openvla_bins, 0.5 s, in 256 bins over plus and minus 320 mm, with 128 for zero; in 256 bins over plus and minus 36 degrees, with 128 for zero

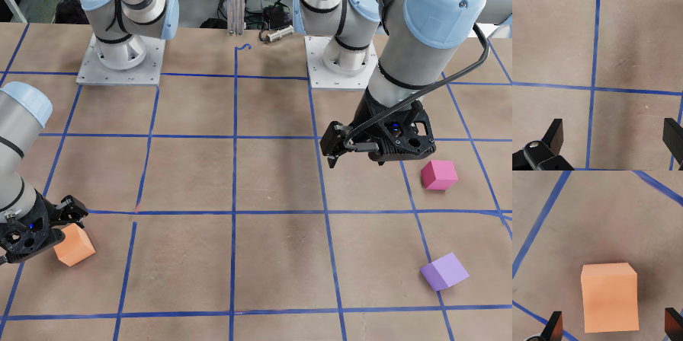R -416 139 703, -6 50 87, -82 47 -32, 86. L 180 -14 606, -7 55 83, -99 5 -12, 86. Camera 795, 6 -50 -86

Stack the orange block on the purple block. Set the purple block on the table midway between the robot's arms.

128 128 128 128 128 128 255 171 169 143 135 106 91 255
